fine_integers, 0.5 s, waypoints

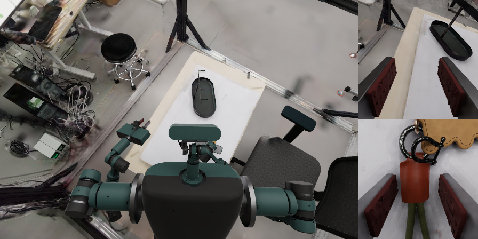R 280 -114 13, 19 -2 -98, -33 -94 -4, 33. L 366 243 211, 78 -42 -47, -33 -91 27, 36. Camera 49 35 1185, 33 2 -95, 3 -100 -1
27952,-11428,1256,-30744,5286,-2960,3332,36644,24253,21110,23808,-2241,13278,3612

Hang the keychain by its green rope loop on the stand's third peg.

27811,-11433,1208,-30993,5196,-1514,3370,36662,24660,21054,23826,-2311,13252,3514
